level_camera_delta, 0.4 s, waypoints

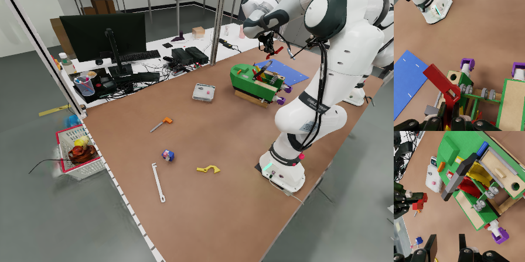R 687 343 1056, -71 70 -9, 69 71 10, 30. L 491 411 1056, 68 73 10, -27 38 -89, 10. Camera 752, 5 74 67, 100 -7 0

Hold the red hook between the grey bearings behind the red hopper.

R500500500500500500499 L556505506512512499490
